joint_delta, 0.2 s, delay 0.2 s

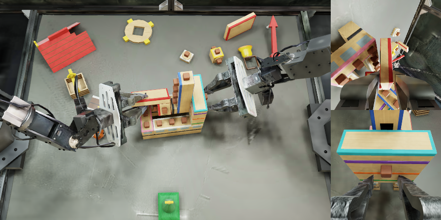R joints -21 -6 55 98 23 60, 64 -89 104, -13 76 -64, 99 16 -1, 34. L joints -18 5 46 -88 -51 -76, 58 67 115, 63 -62 -48, 66 9 75, 15. Camera -267 12 839, 38 0 -92, 1 -100 0

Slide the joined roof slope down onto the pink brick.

R500500500500500500499 L534466509492575489485
